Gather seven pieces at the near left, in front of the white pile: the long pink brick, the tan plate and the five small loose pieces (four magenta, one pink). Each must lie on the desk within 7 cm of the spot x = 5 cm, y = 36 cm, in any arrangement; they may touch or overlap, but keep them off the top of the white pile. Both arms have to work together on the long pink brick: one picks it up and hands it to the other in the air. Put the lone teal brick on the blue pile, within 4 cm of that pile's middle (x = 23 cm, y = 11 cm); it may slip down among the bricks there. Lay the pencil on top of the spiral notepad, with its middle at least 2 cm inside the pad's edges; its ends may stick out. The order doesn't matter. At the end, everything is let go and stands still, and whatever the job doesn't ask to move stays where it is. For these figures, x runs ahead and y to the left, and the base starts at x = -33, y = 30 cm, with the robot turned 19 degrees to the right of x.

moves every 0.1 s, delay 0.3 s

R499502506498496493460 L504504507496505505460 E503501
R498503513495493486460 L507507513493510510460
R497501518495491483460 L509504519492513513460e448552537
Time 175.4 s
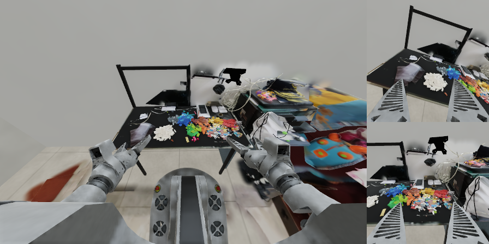C543 R569604333498536593600501502119e552563171 L441606331500539592594470513119e455562169 E500542

R497499520496491483460 L509503521492514513460e443554551
R498499519495491483460 L513501522493515513460
R496498519495490483470 L511501522494515513481
R495498520496490483486 L510501521494515513500
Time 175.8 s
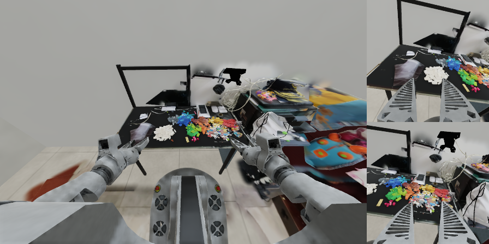C543 R569607337497543590598484511055e562572176 L443610334506550587599483503056e443575178 E500542

R495498520496490483495 L509502520493515512500
R496498519495489483500 L505506517491515513500e395463574
R498497519495489483500 L503508517489517515500e393444586
R500497519496489483500 L501509519488520518500e399433596
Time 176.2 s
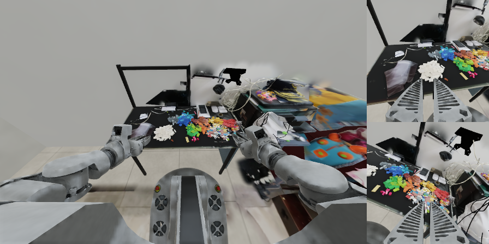C543 R568609344497552585588461527012e583586196 L450612342515559579598499482025e419587203 E500542

R501499519498488484500 L497507521488522520500e411423600
R500500512497494489500 L489502519491515517500e435430576
R500500511496495489500e476523530 L486499520494514515500e457434561
R497503512493493486500e478524541 L494501518495515512500
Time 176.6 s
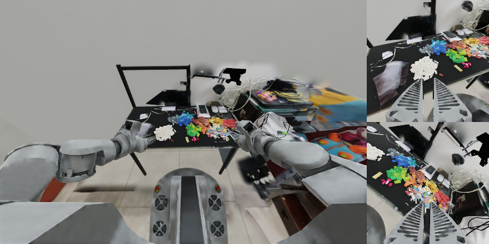C543 R567609349495558582574447542012e599590214 L456617344522567571594504466025e398578219 E500542

R496503515492489482500e495516555 L501503515495517510500
R496502518491486479500e509506562 L500501516496517510500e488440539
R497501520491484477500e534485571 L500500513496517509500e491433534
R500500521492484478500e548468571 L497498514497517509500
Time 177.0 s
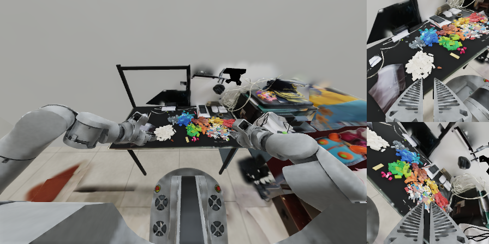C543 R567611353496561579564441549012e602591223 L456620349525578557582514444025e382555243 E500542

R510490524497487481500 L498495514498517507500
R504494517496487485500 L500491516499517506500
R504496515496487486500 L501492514498518505500
R503496514496486486500 L503490512498518504500
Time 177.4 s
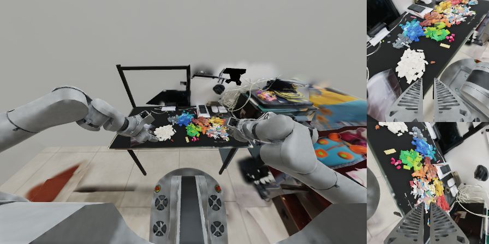C543 R564614358497572569533435569012e613584246 L458625350530587540560516422025e379536259 E500542

R500499510495486486500e516471525 L503488511499518502500
R501497511495486487500e515470524 L505491508499519502500
R503493513496485488500 L503494504498519502500
R502494511496485488500 L505494502497519500500
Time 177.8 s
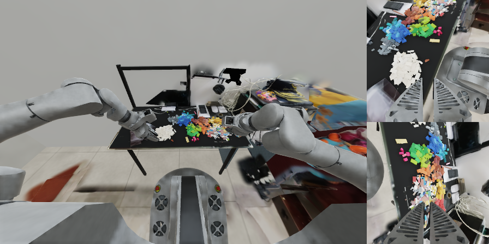C543 R564615361498577563510437577012e620575256 L459626351532591527540513409025e380531266 E500542

R501497508496485488500 L504495500497520500500e504506511
R501496508496485488500 L503497498498520500500e504507512
R501496506495484489500 L504499494497520499500
R502492508495484490500 L502499494496520498500
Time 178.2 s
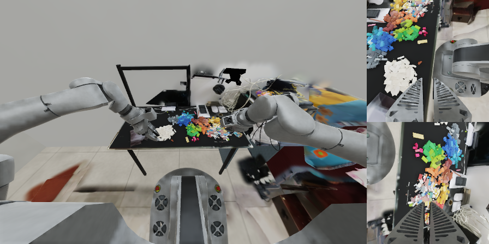C543 R564616364499583556483444581012e624565263 L460625350536592513513509401025e382531272 E500542

R502495505495484490500 L502498495497520498500
R502494505496484490500 L502498494497519498500
R502492505496483491500 L500493497498519498500
R502491505496483491500 L500485503500519498500
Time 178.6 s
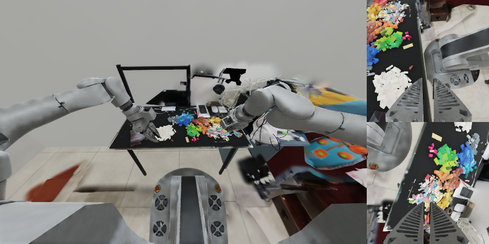C543 R563617364499588548457456579012e627557269 L461626346539592497485503401025e384532277 E500542

R502494502495483491500 L500482512503512498500
R501489505496483492500 L502483516504504499500
R501487506496483493500 L501494506
R501489503496483493500
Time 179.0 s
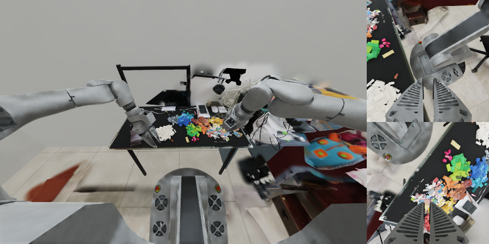C543 R563619362500593538432472568012e628548274 L461626342538591481459498409025e387525285 E500542

R500489503496482493500 Le501489502
R499490501496482494500 Le502487502
R499491501496482494500 L501492508
R499495498495483494500
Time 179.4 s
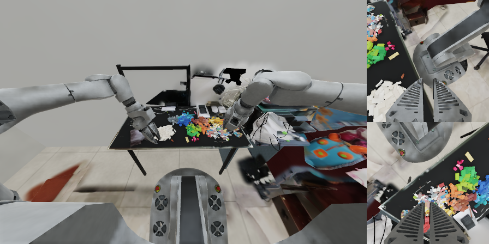C543 R564618361501595531417483554012e627542278 L461626342538591481459498409025e387522287 E500542

R499493501497489496500 L500503496
R499493501497489496500 L500503497
R499496497495486495500 Le502488502
R499495499497489496500 Le502487502
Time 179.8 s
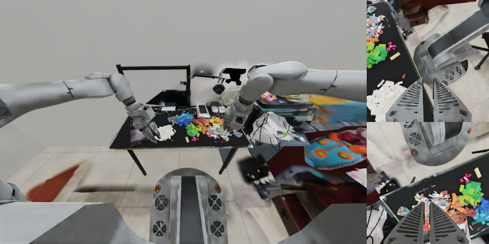C543 R564617359502597524406494533012e626535284 L461624343538591482459499409025e388519287 E500542

R499494503500495498500 L500494507
R499497501e500493502
L499503497
R499496503 L499503497
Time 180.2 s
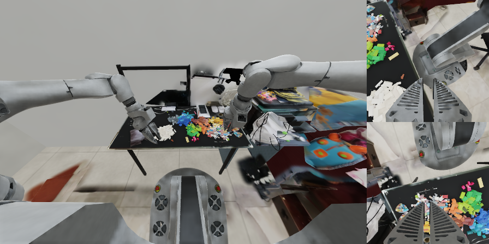C543 R563617358504598520402500521012e624532287 L461624343538591482459500409025e388517288 E500542

R498498502
hold
hold
hold
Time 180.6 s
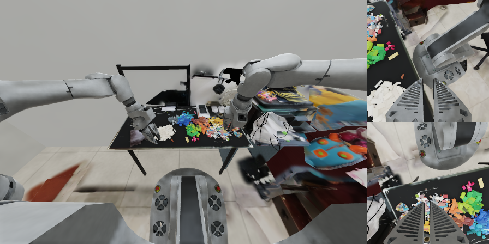C543 R564616358505598520402501520012e624530288 L461625343538591482459499409025e388517288 E500542

hold
hold
B505499503
B509497506
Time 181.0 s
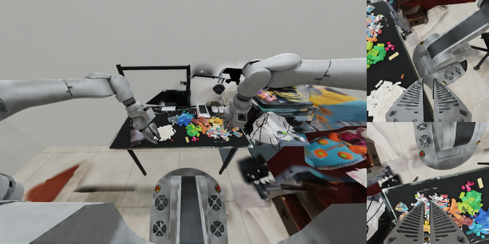C543 R563616358505598520402500520012e624530288 L461625343538591482459499409025e388517288 E500542

B514496508
B518495510
B520494511
B520493511
B520493511
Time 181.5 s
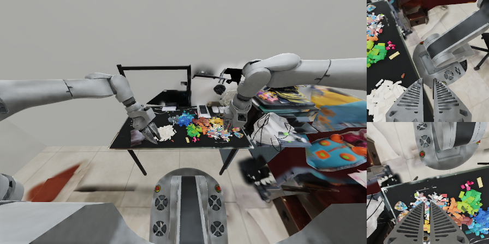C542 R566613356504598520402500520012e627527286 L464621340538591482459499409025e392513285 E500542

B520493511
B520493511
B520493511
B520493511
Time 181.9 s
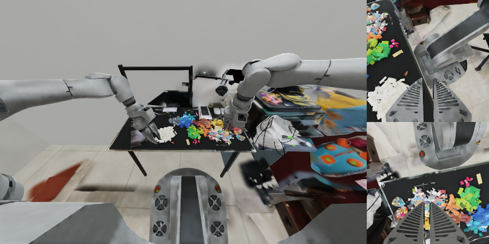C542 R562612358505598520402500521012e622526287 L460620343538591482458499409025e387512289 E500542

B521493511
B521493511
B521493512
B520493512
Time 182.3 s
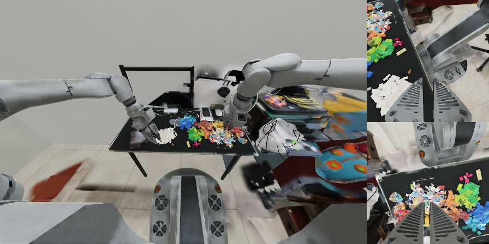C541 R569615363505598520402500520012e629530292 L466624347538591482459499409025e394516292 E500542

B520493511
B520493511
B520493511
B520493511
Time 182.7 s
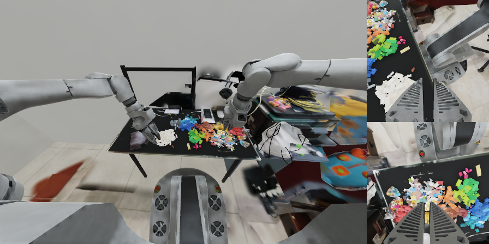C542 R559613361505598520402500521012e619527290 L456621345538591482458499409025e383513291 E500542

B520493511
B520493511
B520493511
B520493511
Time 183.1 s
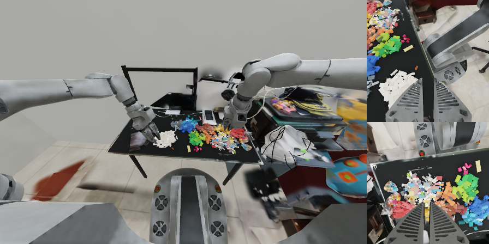C542 R565613360505598520402500520012e625527290 L463622345538591482459499409025e390513290 E500542

B520493511
B520492512
B521492511
B521492511
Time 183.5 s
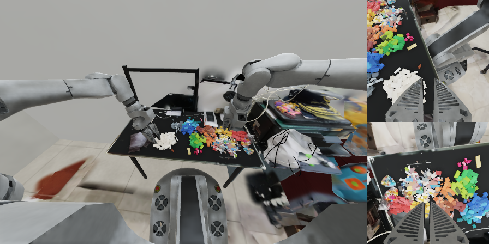C542 R565614359505598520402500522012e624528288 L462622345538591481457499410025e389514292 E500542

B521493511
B520493511
B520493511
B520493512
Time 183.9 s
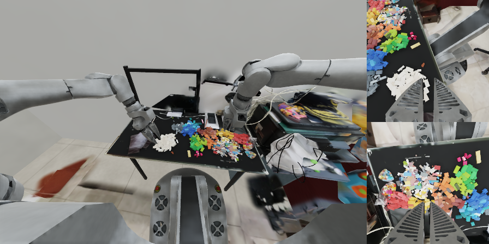C542 R563616357505598520402500522012e623530286 L461625343538591481457499410025e387517289 E500542

B520493512
B520493511
B520493511
B520493511
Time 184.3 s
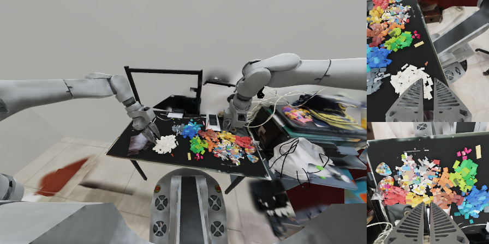C542 R564615360505598520402500521012e624529289 L461623345538591482458499409025e388515292 E500542

B520493511
B520493511
B520493511
B520493511
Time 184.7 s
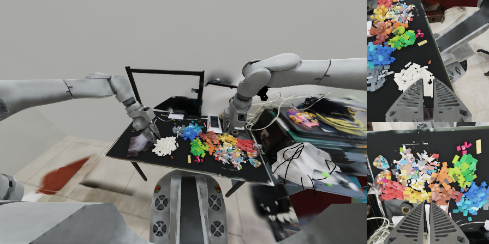C542 R567613355505598520402500521012e627527284 L465621340538591482458499409025e392513286 E500542

B520493511
B520492511
B520492511
B520492511
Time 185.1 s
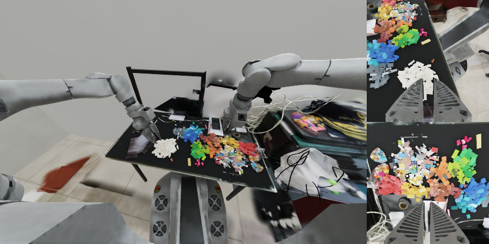C541 R564613361505598520402500521012e624527291 L461622346538591482458499409025e388514292 E500542

B520493512
B520493512
B515494508
B511496505
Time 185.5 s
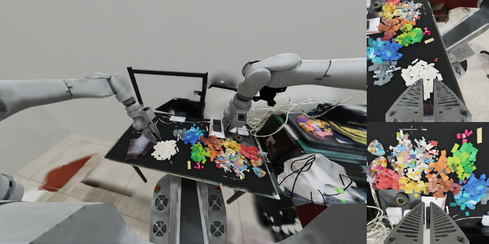C541 R570611361504598520402500520012e631525291 L468620345538591482459499409025e395512290 E500542

B506497502
hold
hold
hold
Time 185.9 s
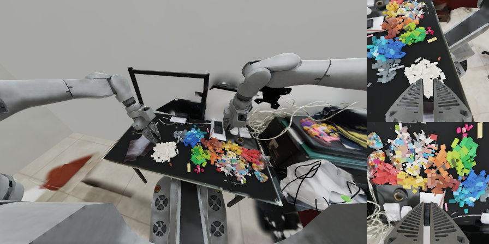C541 R565609361505598520402500520012e625523290 L462617345538591482459499409025e390509290 E500542

hold
R495508511500498500500
R489516522500496500500
R492515515500497500500
R491517514499497500500
R490521521499496499500e484493520
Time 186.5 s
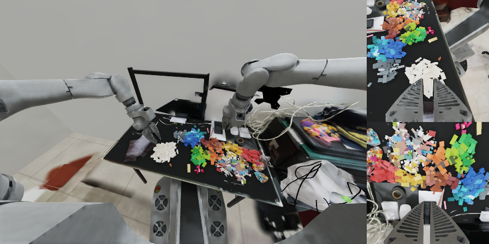C541 R563611366504598521402500519012e623523293 L462617345538591482459499409025e390509290 E500542

R487524525500494499500e480493524
R485514532502494499500
R485516530501495499500
R486523525500495499500
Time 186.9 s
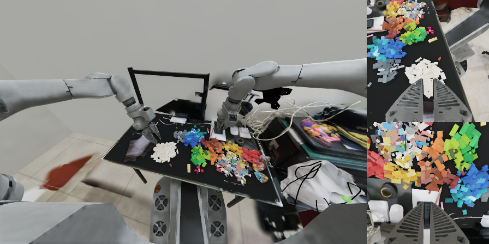C541 R559619371503598520401500516012e618524299 L462617345538591482459499409025e390509290 E500542

R486524523499494500500
R487522521499495500500
R489518518500496499500
R489515513500496499500
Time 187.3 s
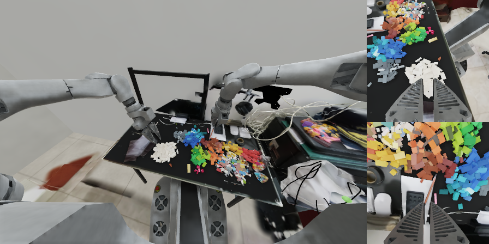C541 R553626385501598522400499509012e608525308 L462617345538591482459499409025e390509290 E500542

R492510507
R494508505
R495508506
R495508506500498500500
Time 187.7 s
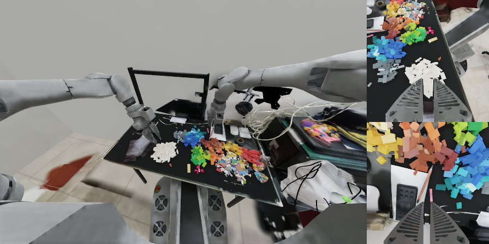C541 R550630391501597522400500505012e602527313 L462617345538591482459499409025e390509290 E500542

R496507504
R497507503499498500500
R497506503
R496506502
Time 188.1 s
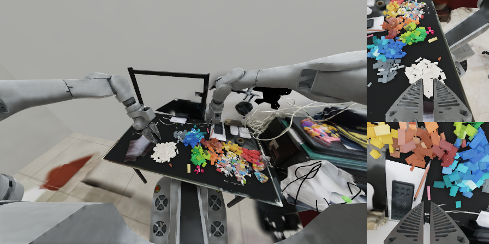C541 R549632394501597523400500504012e598529314 L462617345538591482459499409025e390509290 E500542

R496506502500498500500
R497505501
R499503499
R499502498
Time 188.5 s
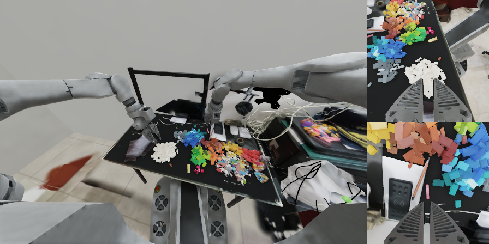C541 R547634397500597522400500503012e595530316 L462617345538591482459499409025e390509290 E500542

R499502498
R499502498
R500502499
hold
hold
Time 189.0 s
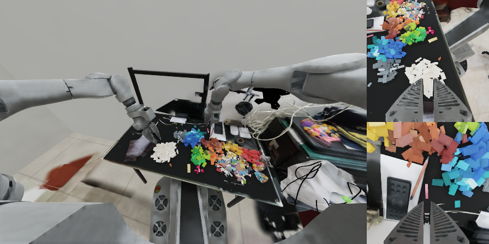C541 R547635397500597522400500502012e595530316 L462617345538591482459499409025e390509290 E500542

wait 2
R500510498500499500507
R501519497500498500507
R501519497
R502514498
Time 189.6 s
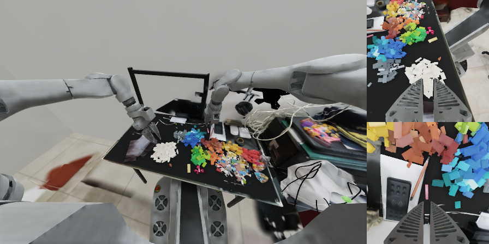C541 R547636397500597522400500501015e594531316 L462617345538591482459499409025e390509290 E500542

R502509500
R502507501
R502506501
R502505500
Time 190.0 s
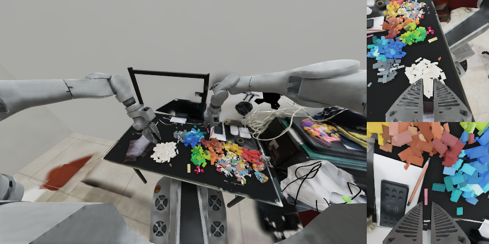C541 R547641396499598522400499499018e594533316 L462617345538591482459499409025e390509290 E500542

R502505500
R502504500
R502504500
R503503501
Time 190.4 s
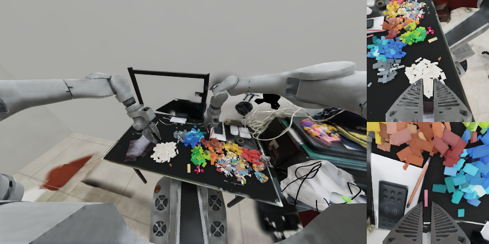C541 R547643396499598522400499499018e593534315 L462617345538591482459499409025e390509290 E500542

R503503501
R502502501
R502502500500501499495
R502502500500501499495
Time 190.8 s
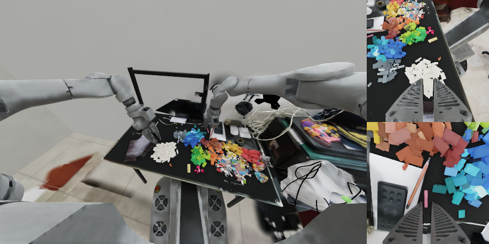C541 R547643396499598522400499499018e593534315 L462617345538591482459499409025e390509290 E500542

R502501500500501500494
R501501499500500500495
R501501499500500500495
R500501499500500500495
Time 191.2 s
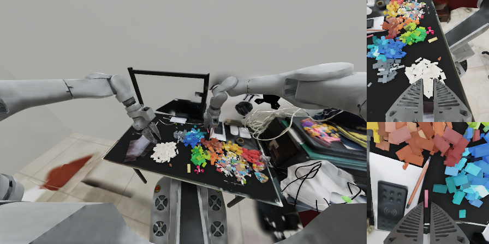C541 R547644396500597522400500499013e593535316 L462617345538591482459499409025e390509290 E500542

R500501500500500500495
R499500500500500500495
R500500499500500500495
R500500500500500500495
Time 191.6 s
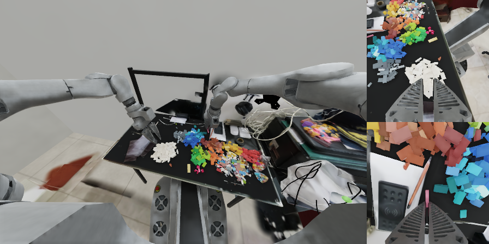C541 R547644396500597522400500500006e593534315 L462617345538591482459499409025e390509290 E500542

R499492500500500500507
R500484500
R501474501
R501468502
R500477503
R500489504
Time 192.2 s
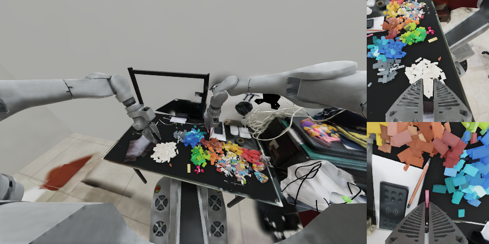C541 R547640395500598522400500500006e594533315 L462617345538591482459499409025e390509290 E500542

R500495502
R499495502
R500495502
R500495502
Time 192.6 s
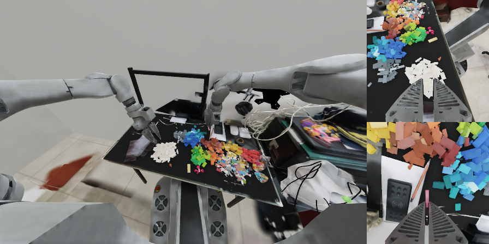C541 R547636395500598522400500500006e595530315 L462617345538591482459499409025e390509290 E500542

R500497502
R500498501
hold
hold
hold
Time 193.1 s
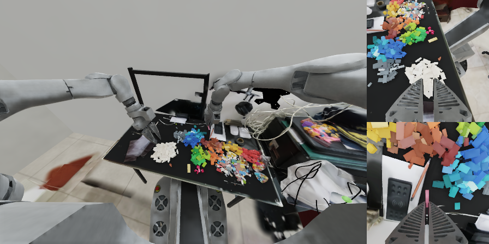C541 R547635396500597522400500500006e595530316 L462617345538591482459499409025e390509290 E500542

hold
R491493490498507502500 L511500499502494495500
R483487480497514505500 L521501498503488490500
R480485479498518506500 L524502494502485489500
R481488478498518505500 L523503494502485489500
R480490477498518505500 L523504493502485489500
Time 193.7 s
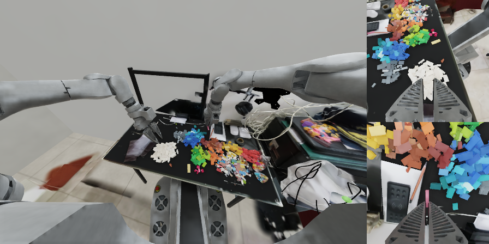C541 R545633392499598520400498506006e596530315 L466617346543589487464504407025e388510288 E500542

R480492476498518506500 L523505492501485489500
R480496476497519506500 L524504492501485489500
R480500474496519505500e504493499 L524504493502485488500
R480502473496518505500e502491500 L524504492502485488500
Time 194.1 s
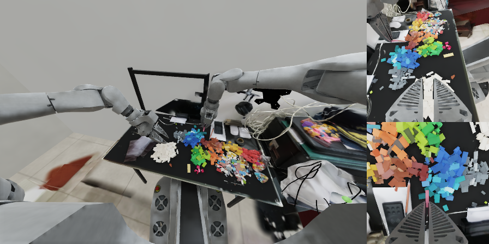C541 R536627383496598517405491530006e601529313 L477617345559581501485512402025e384512278 E500542

R479497478498518505500 L525502493502485488500
R478497478499518505500 L530486509507484487500
R478499476498518506500 L533481513509482486500
R479501473497519506500 L523482512507488490500
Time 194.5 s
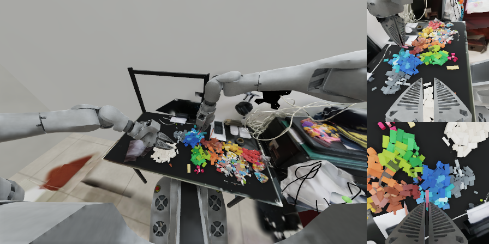C541 R526626372492599513419486557006e603528312 L486623339569571514508511401025e381513272 E500542

R480502474496519505500e496500503 L510483510504496496500
R479503473496518505500e493501504 L503493505
R480500477498517505500 L502499500
R488500486499511503500
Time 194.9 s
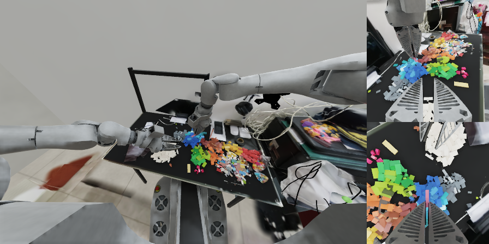C541 R518624363488598512435483574006e602529312 L494619342573561530525516405025e381512271 E500542

R491504484498509502500 Le503493507
R487502483498510503500 Le503492508
R488504482498510503500 L500493508
R493505487498507502500 L499499501
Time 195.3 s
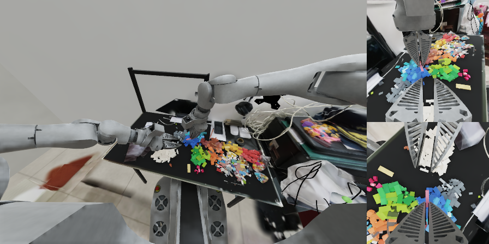C541 R512624356484598512453482586006e600530313 L494619341574561530526516405025e381512271 E500542

R495505489498506501500 L499503497
R494503490499506501500 L499503497
R494503490499505501500
R496504491499504501500 Le502494506
